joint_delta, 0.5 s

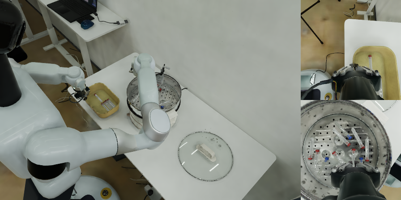R joints 8 76 -46 71 158 26 87, 537 9 154, 5 3 -100, -89 -46 -6, 10. L joints 54 -32 6 -115 -127 -43 -83, 336 350 48, 15 25 -96, 99 -2 15, 4. Camera 6 -626 1153, 43 49 -76, 75 -67 0

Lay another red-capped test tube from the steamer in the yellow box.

R540452503576566421490490 L500500500500500500500496
